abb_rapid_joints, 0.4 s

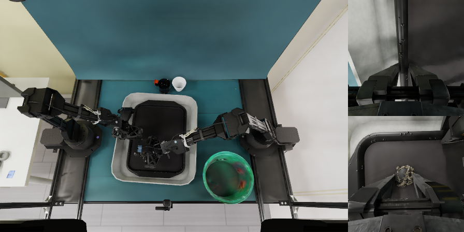R joints 11 39 -9 -17 27 28, -84 131 25, 4 56 -83, 100 -8 0, 30. L joints 2 -2 53 -1 32 -84, 7 210 21, -1 -12 -99, -5 -99 12, 16. Camera -310 -18 1065, 39 0 -92, 0 -100 0
T_ROB_R: MoveAbsJ [10.7,39.5,-8.9,-16.8,27.4,27.8], vmax, fine, tool0;
T_ROB_R: g_MoveTo 30.2;
T_ROB_L: MoveAbsJ [1.8,-2.4,53.5,-1.3,32.0,-83.7], vmax, fine, tool0;
T_ROB_L: g_MoveTo 15.8;

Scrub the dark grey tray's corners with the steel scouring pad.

T_ROB_R: MoveAbsJ [1.3,30.9,4.5,-4.4,27.1,9.3], vmax, fine, tool0;
T_ROB_R: g_MoveTo 0.0;
T_ROB_L: MoveAbsJ [1.8,-2.1,53.7,-1.5,31.7,-83.7], vmax, fine, tool0;
T_ROB_L: g_MoveTo 0.0;
